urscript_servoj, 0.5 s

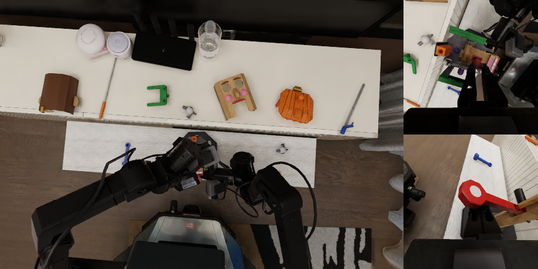R joints 25 136 -46 -65 51 -70, 287 -20 -19, -2 96 -28, 94 11 32, 0. L joints -53 114 -107 44 16 20, 340 -11 168, 17 -33 -93, -89 -46 0, 12. Camera 384 -34 870, 5 1 -100, 8 -100 -1
servoj([0.4418, 2.3820, -0.8015, -1.1313, 0.8940, -1.2144]) # right
rq_move(255) # right
servoj([-0.9337, 1.9824, -1.8718, 0.7600, 0.2825, 0.3495]) # left
rq_move(225) # left

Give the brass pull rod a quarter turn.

servoj([-1.0007, 1.9825, -1.8102, 0.6958, 0.4544, -0.0266]) # left
rq_move(255) # left
